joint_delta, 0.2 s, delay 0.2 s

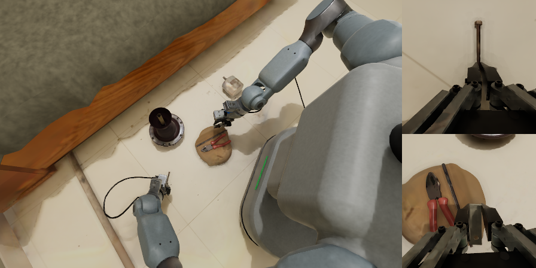R joints -40 30 -51 109 61 -23 25, 314 -159 112, 39 28 -88, 58 -82 0, 17. L joints 20 -49 58 -59 -22 11 36, 437 211 11, 7 -34 -94, -98 -22 1, 5. Camera 252 174 1056, 11 -27 -96, -92 -40 0

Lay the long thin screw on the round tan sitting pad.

R514512495485486493480483 L500500500500500500500495
